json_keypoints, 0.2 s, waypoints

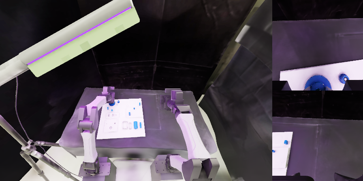R 335 -255 225, 75 -1 -66, -2 -100 -1, 74. L 525 200 37, 64 -7 -77, -10 -99 0, 30. Camera -102 -9 882, 67 -3 -74, -3 -100 1
{"right": {"points": [244.5, -253.5, 303.9, 335.6, -207.8, 225.2, 333.8, -301.4, 224.4]}, "left": {"points": [448.5, 208.3, 128.7, 522.7, 175.1, 37.0, 527.8, 225.1, 36.8]}}

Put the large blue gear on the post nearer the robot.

{"right": {"points": [244.5, -253.5, 303.8, 335.6, -207.7, 225.0, 333.8, -301.4, 224.3]}, "left": {"points": [446.9, 208.2, 143.6, 524.0, 178.1, 54.0, 528.5, 221.6, 54.0]}}
